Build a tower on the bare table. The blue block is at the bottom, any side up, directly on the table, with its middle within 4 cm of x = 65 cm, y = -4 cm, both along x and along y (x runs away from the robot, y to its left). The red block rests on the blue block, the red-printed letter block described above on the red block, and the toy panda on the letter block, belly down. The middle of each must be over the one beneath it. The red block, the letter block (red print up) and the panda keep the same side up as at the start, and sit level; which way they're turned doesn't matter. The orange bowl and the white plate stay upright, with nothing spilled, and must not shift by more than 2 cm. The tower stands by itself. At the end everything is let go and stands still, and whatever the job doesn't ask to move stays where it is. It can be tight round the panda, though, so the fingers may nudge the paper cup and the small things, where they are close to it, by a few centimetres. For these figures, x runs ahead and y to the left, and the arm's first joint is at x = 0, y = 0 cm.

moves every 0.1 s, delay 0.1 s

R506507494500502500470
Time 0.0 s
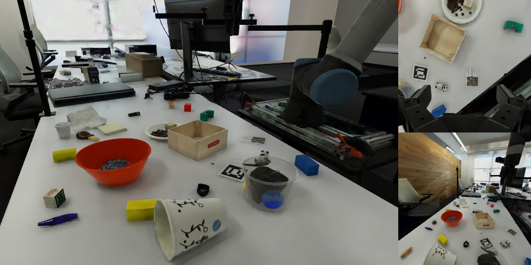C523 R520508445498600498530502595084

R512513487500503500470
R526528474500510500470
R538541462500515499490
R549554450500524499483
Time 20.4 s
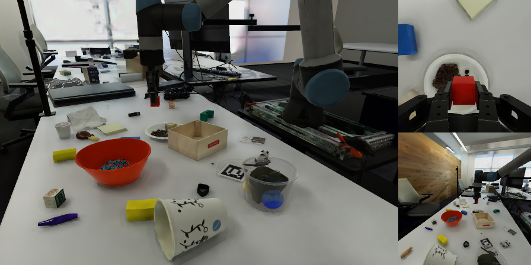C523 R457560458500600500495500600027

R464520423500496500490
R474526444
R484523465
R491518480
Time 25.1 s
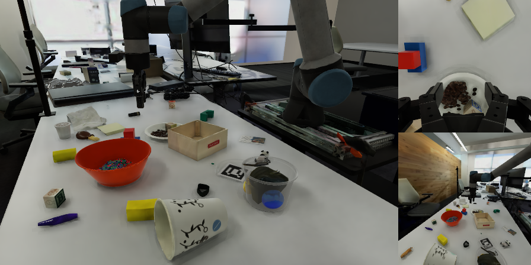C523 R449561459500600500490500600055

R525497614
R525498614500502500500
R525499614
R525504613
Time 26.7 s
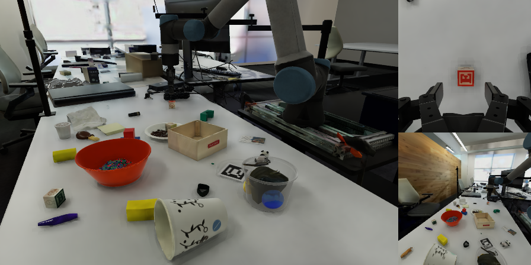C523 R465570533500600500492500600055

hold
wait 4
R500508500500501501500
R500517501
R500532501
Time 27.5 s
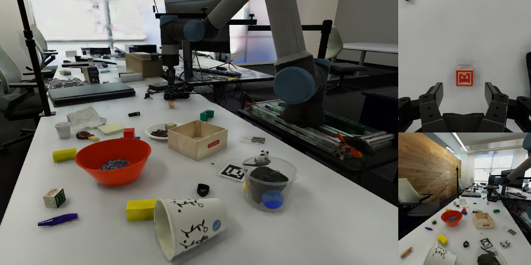C523 R465571534500600500492500600055

R501544500
R501543500
R501537499
R501528499
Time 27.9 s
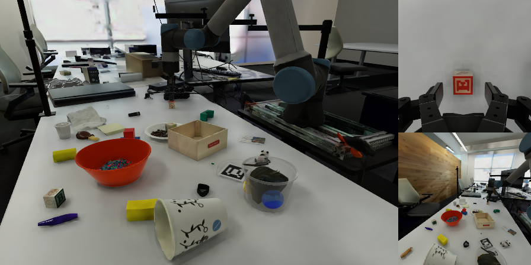C523 R465579534499600500493500600055

R501520498
R501514498
R501509498
R501506498500500500460
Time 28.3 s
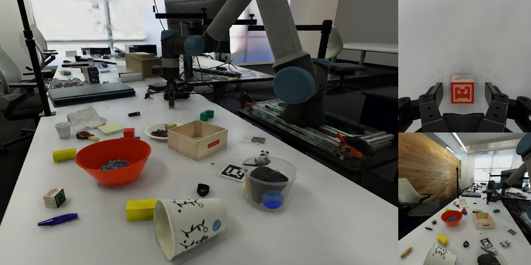C523 R465585534499600500493500600055

R501503498500500500460
R502502498500500500460
R501501498
R501501499500500499460
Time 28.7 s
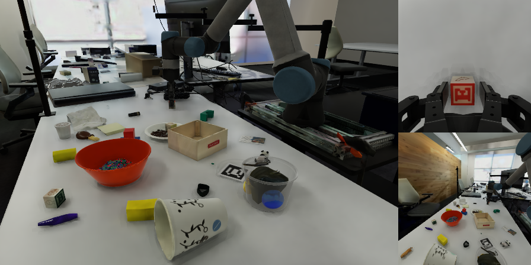C523 R465585534499600500493500600034

R501500499500500499472
R501500499500500499472
R501490499500500499472
R500480499
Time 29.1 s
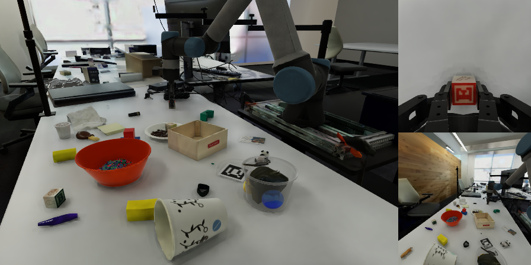C523 R465585534499600500493500600027

R498459490
R495440481
R490432460
R487429440
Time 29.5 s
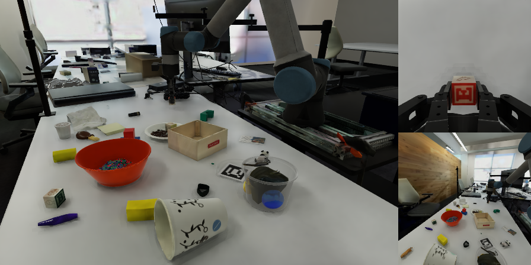C523 R466578532501600500493500600027

R483437421
R481446408500499501490
R479459399
R478469394
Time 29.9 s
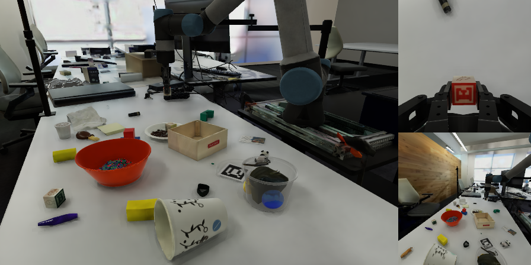C523 R462564514501600500493500600027

R477479390500498501490
R477485388
R477490387
R477493386
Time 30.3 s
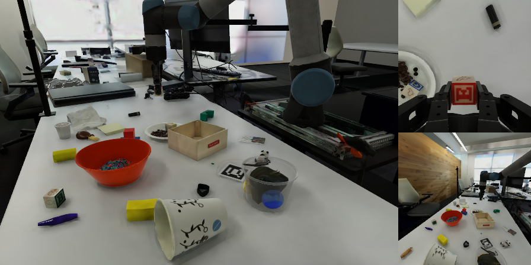C523 R457559488501600500492500600027

R477495386500498501490
R477496386
R478498389
R479499393
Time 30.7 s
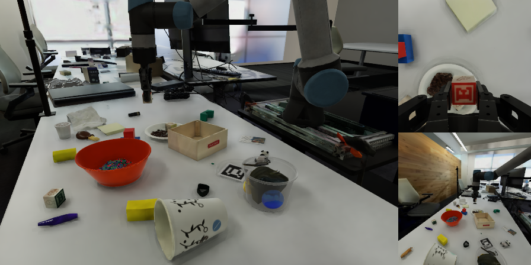C523 R452558461500600500491500600027

R482503412
R486506430
R490506453
R493504470
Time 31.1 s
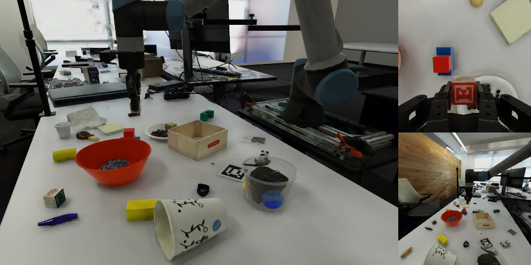C523 R448559439500600500490500599027

R495502483
R497499491
R497498496
R498497498
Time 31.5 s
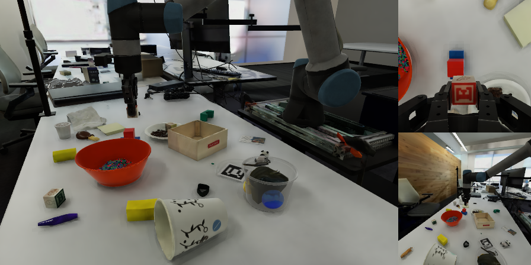C523 R447561434500600500490500599027

R498497499
R498498499
R498498499
hold
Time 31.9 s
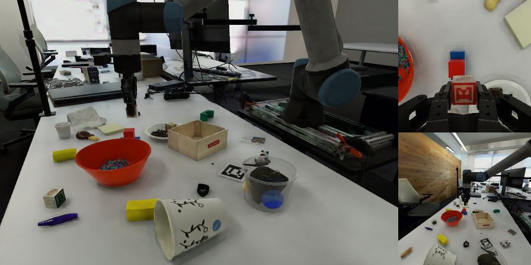C523 R446560433500600500490500599027

hold
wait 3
R498507496
R495513491
R493520489
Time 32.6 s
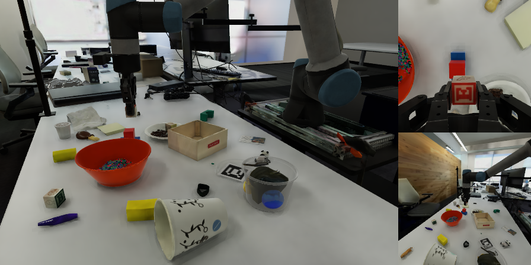C523 R446560433500600500490500599027

R493524488
R494524491
R496522494
R497518496
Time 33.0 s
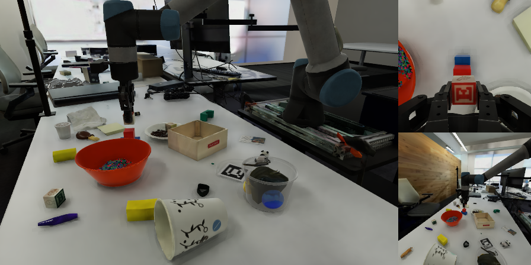C523 R444566430500600500490500599027

R498514498
R500511499
R501508500
R501505500500501500527
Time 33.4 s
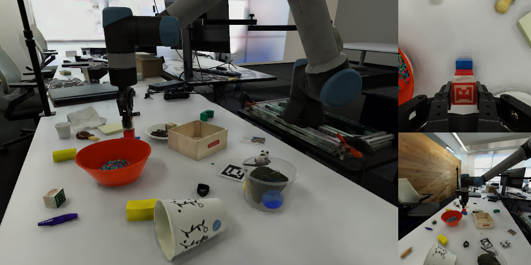C523 R444569430499600500490500599027

R501503500500501500527
R501502500500501500527
R502502500500500500527
R501501500500500499521
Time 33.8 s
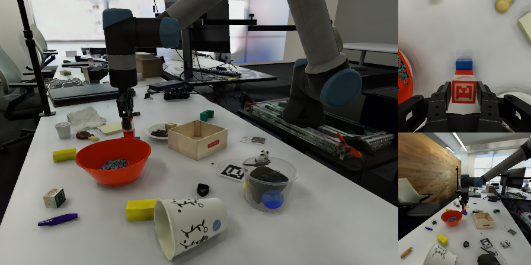C523 R444570430499600500491500600041

R501501500500500499507
hold
hold
hold
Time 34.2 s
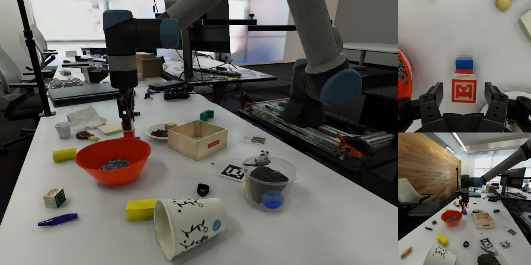C523 R444570430500600500491500600054

R499498500
R499498500
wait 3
R500489500
R501478500
R521466498500498501482
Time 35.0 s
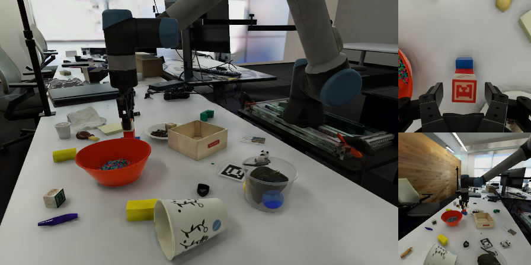C523 R444570430501600500491500600055

R540456496499496502482
R566462494498491504482
R587472492497487506490
R602483491496481508495
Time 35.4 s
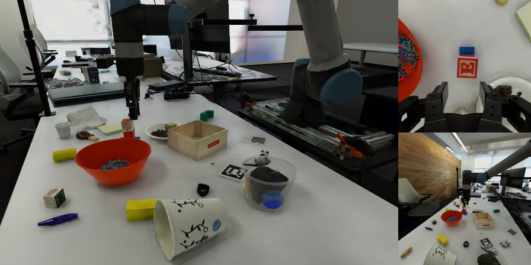C523 R452561429499600499487501599039

R610492490496478509500
R614497489495474510500
R616500489494471511500
R617501489494469512500
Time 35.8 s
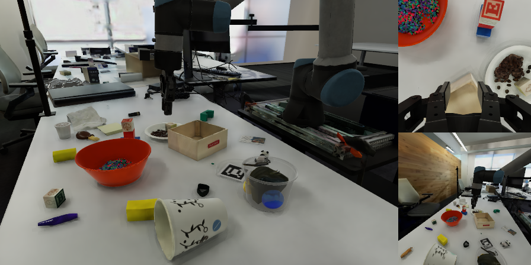C523 R477557426493600495470503595037

R618502489493468513500
R618502488493468513500
R618503488493469513500
R618504488494470512500
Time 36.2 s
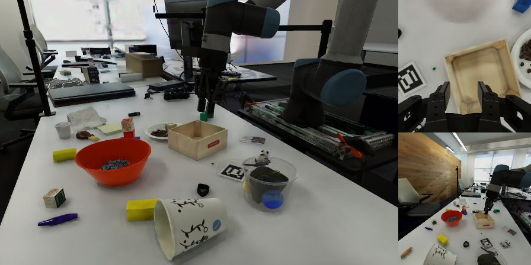C523 R505557424485598486446504584037

R617505488494472511500
R610516488495476509500
R602526487496479508500
R575535489497485505500
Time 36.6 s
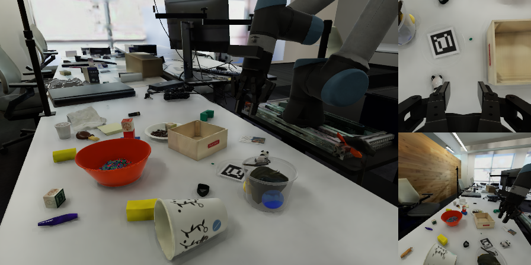C523 R532558421480595477428502569037

R550540490498490504500
R529533493499494502500
R515524496499497501500
R509515498
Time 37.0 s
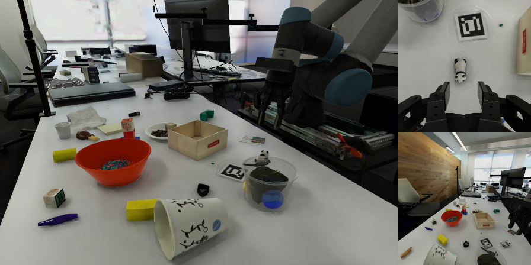C523 R546566418479594473421500562037

R505509499
R504506500
R503504500
R502503500
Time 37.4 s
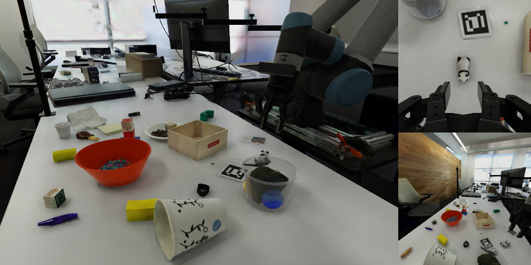C523 R547568418479594472421500561037

R502502500
R501502500
hold
hold
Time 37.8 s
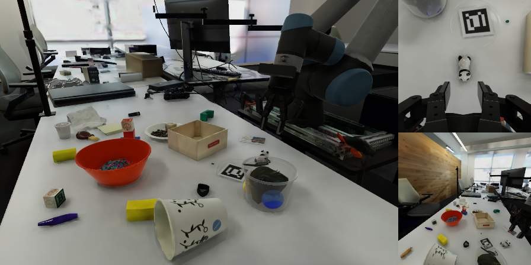C523 R548569418479594472421500561037

hold
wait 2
R498508498
R495516495
R492529491
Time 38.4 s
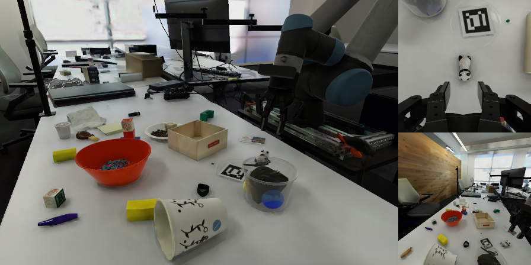C523 R548569418479594472421500561037

R493527492
R495521494
R498513497
R499507499
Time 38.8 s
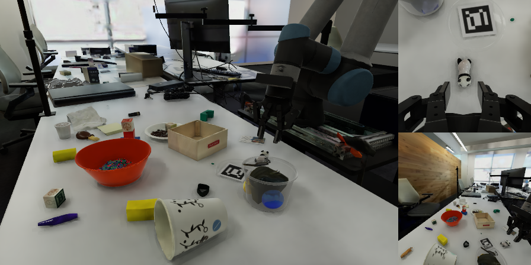C523 R546575416479594472421501561037

R500503500
hold
hold
hold
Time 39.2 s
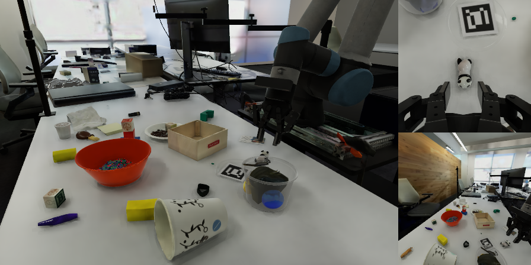C523 R546577415479594472421500561037

hold
R497506497506501496500
R494513494512501491500
R492520493514501490500
R492524492514501490500
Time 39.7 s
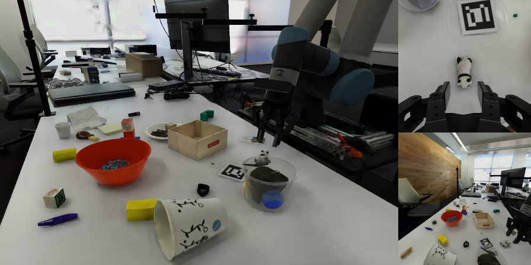C523 R546578415482595476421500562037

R493523493510501493500
R494520494507500496500
R496514496504500498500
R496509497
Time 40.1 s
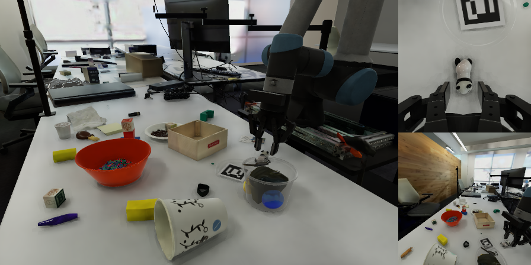C523 R544584414488598486422500562037

R497505498501500500463
R497501498500500500463
R497500498500500500463
R498499499
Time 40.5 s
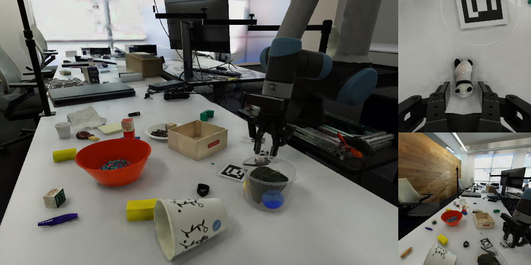C523 R544585413489599487422499562030

R498499499499500500476
R499499499499500500479
R499499499500500500479
R500499500500500500479
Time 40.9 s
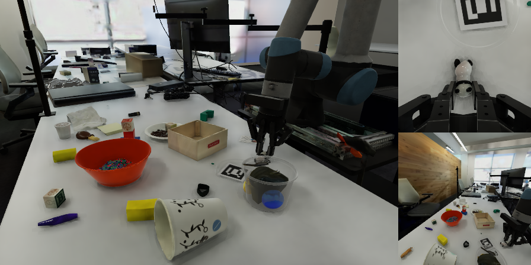C523 R544585413489599487422500562021

R500500500
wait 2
R494494505
R488489510
R478471518
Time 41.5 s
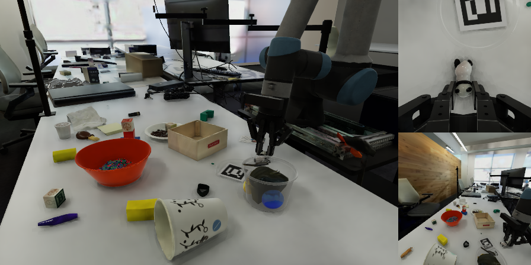C523 R543585413489599487422500562021

R470454524
R471432523500503500490
R474414520500506500490
R463410516500512500490
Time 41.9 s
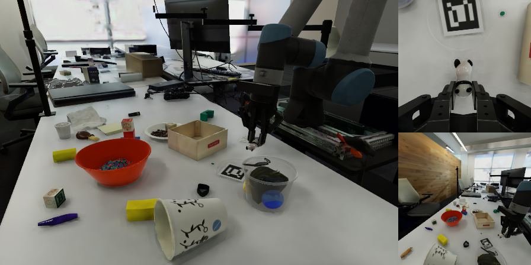C523 R536573418489599487422499563021

R452411512499517500490
R432431510499524500490
R415451509500529500490
R402471508500533500490
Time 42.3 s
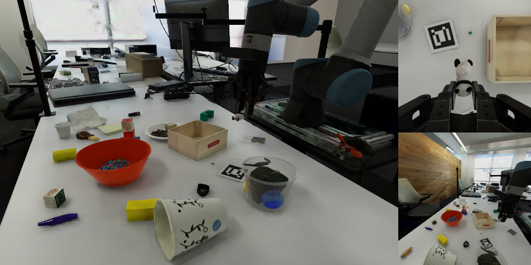C523 R526555421487599488431500572021

R394485508500535500490
R389494508500536500490
R387498508500537500490
R385501508500535500490
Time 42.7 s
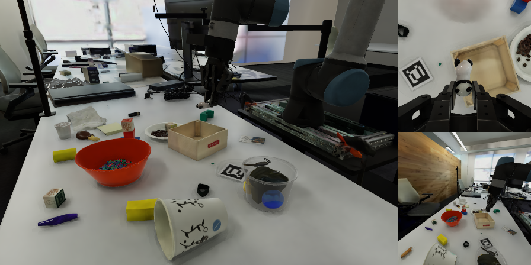C523 R502549422485599492453500589021

R385502508500533500490
R389503507500528500490
R393504507500523500490
R413508506500516500490
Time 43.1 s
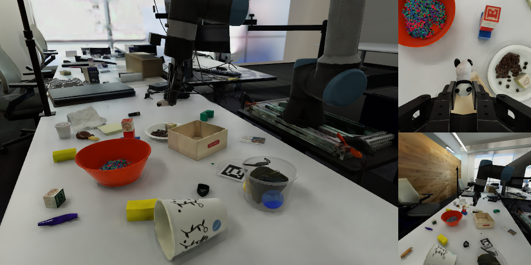C523 R474549424483598497479500598021

R431511505500510500490
R454511504500506500490
R471510503500503500490
R484507502
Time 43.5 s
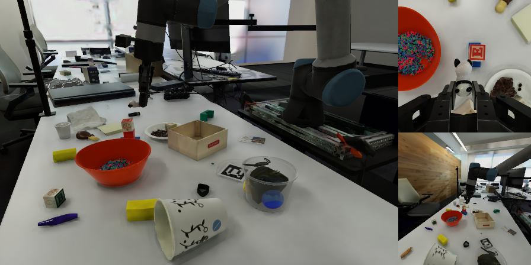C523 R456551425483598498490500599021

R492505502
R496503501
R497502501
R498502501
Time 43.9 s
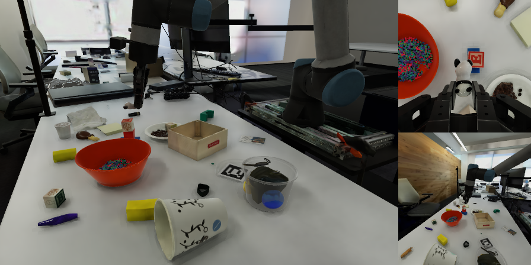C523 R454552425483598498490500600021

hold
hold
hold
hold
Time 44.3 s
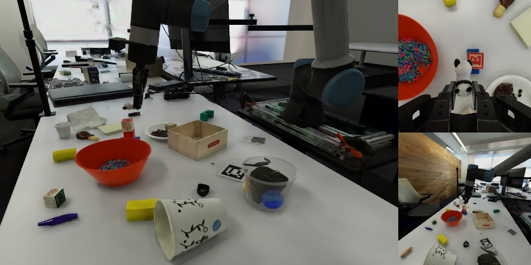C523 R453552425483598499491500600021

hold
R493503506500502500490
R485508511500503500490
R481516514500504500490
R480524515500505500490
R485526512500504500490
R490526508500503500490
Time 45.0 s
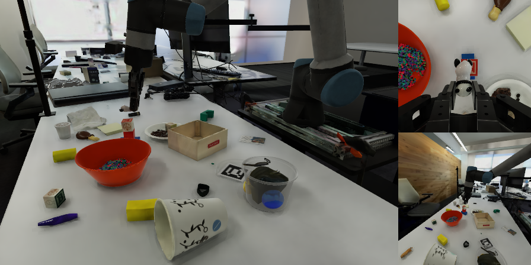C523 R449556429483598499494500600021

R494522504
R498518502
R500513501
R501510501
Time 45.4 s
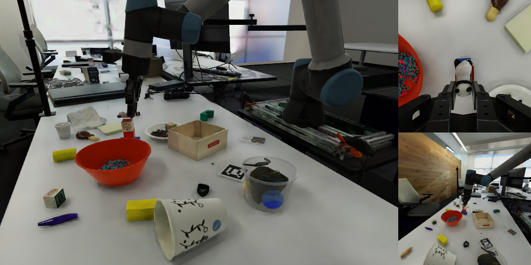C523 R447561430482598499496500600021

R502506500500500499525
R502504500500500499525
R502503500500500499525
R502502500500500499525
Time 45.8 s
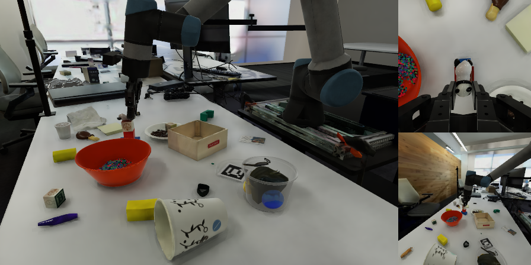C523 R447562430482598499496500600024

R502502500500500499517
R501502500
hold
hold
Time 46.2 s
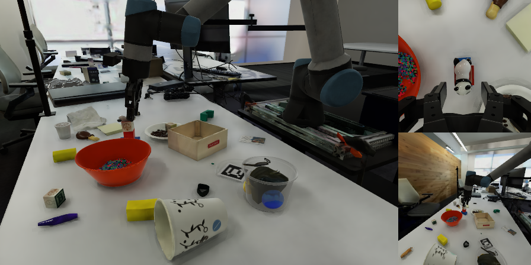C523 R447562430483599500496500600046

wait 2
R502489500
R504479500
R514458504500500501539
R523440508500500501539
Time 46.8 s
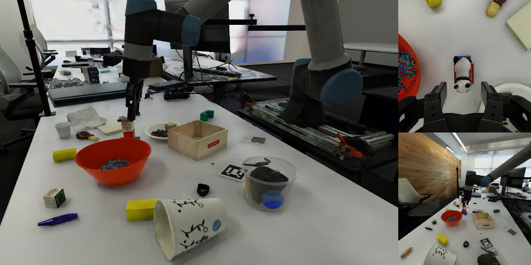C523 R448562430484599500496500600045

R537429514500500501539
R549425520500500501539
R549436520500500501526
R546448519500500501512
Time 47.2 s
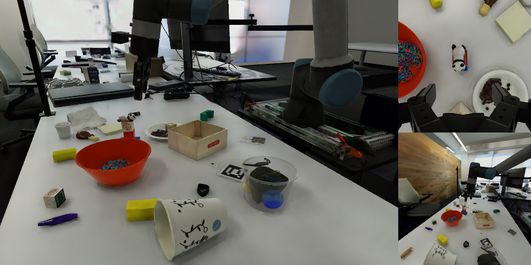C523 R455547433483599500496500600079

R534464513
R523477509
R514486505
R507492503
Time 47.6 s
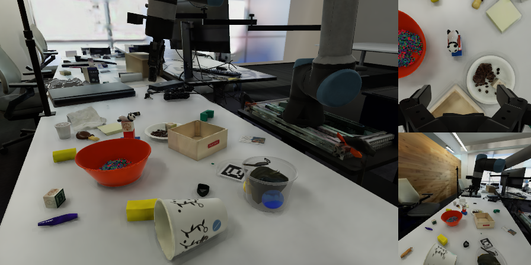C523 R465536437483599500496500600084

R504495501
R502497501
R501498500
R501498500
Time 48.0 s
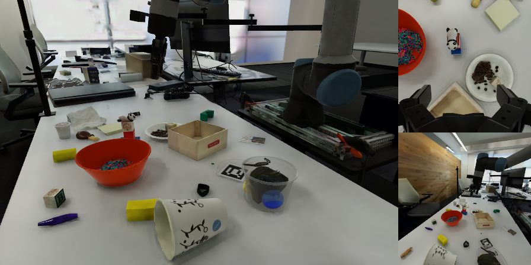C523 R465536437483599500496500600084

hold
hold
hold
hold
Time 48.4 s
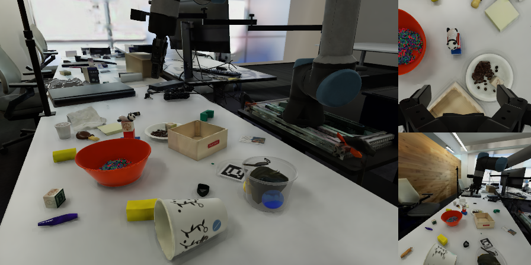C523 R466535437483598500496500600084

hold
hold
hold
hold
